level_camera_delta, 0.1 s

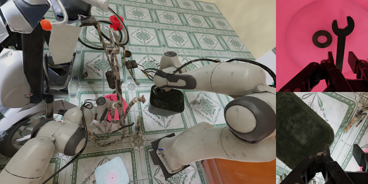R 309 771 452, 15 98 -15, -85 5 -53, 45. L -52 1163 447, 17 96 21, -75 -1 66, 32. Camera 1218, 16 86 49, 98 -19 0

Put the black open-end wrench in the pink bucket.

R500500500 L501521509498496500468
